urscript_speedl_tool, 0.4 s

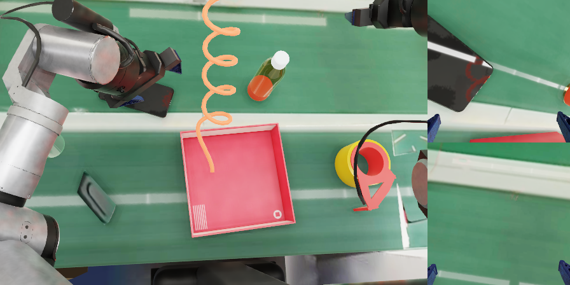R 403 586 415, -11 81 57, 98 -1 20, 103. L -11 736 297, 41 87 25, 75 -49 44, 103. Camera 833, 14 96 23, 99 -14 0

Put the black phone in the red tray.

speedl(in_tool([0.000, 0.000, 0.000, 0.00, 0.00, 0.00]), a=5) # right
rq_move(0) # right
speedl(in_tool([-0.018, -0.022, 0.049, 0.50, -0.01, -0.62]), a=5) # left
rq_move(0) # left
